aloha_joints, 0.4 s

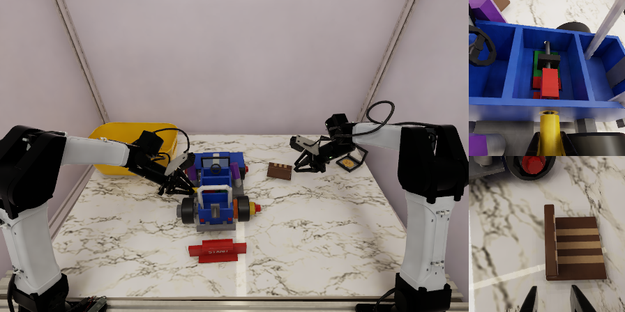R joints 8 121 91 -40 -42 -61, 449 -233 80, 18 69 -70, 97 -24 0, 26. L joints -21 110 69 -25 53 50, 334 135 84, -4 -83 -56, -99 -5 16, 17. Camera -161 -1 647, 76 0 -65, 0 -100 1
[-0.370, 1.921, 1.202, -0.438, 0.929, 0.871, 0.18, 0.134, 2.114, 1.593, -0.704, -0.725, -1.069, 0.28]

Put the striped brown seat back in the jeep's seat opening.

[-0.385, 1.926, 1.209, -0.419, 0.913, 0.861, 0.00, 0.134, 2.114, 1.593, -0.704, -0.725, -1.069, 0.28]
